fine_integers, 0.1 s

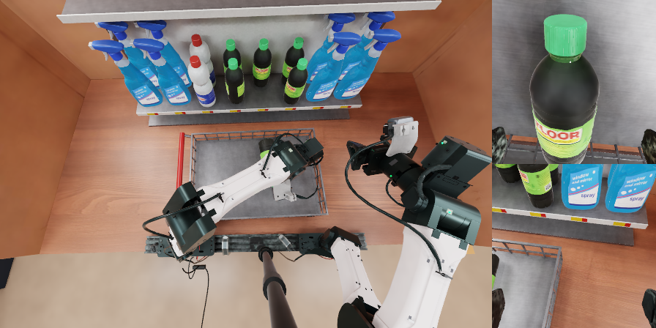R 269 -291 313, 81 12 -58, 15 -99 0, 93. L 248 -64 138, 25 5 -97, -19 98 0, 87. Camera 64 27 792, 30 1 -95, -2 -100 -1
26878,-29071,31313,-27225,-2013,-14052,9270,24764,-6406,13782,-2737,28758,413,8680

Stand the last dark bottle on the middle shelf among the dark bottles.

26873,-29059,31314,-27220,-2014,-14045,9320,24930,-7042,13365,-2492,28794,460,8698
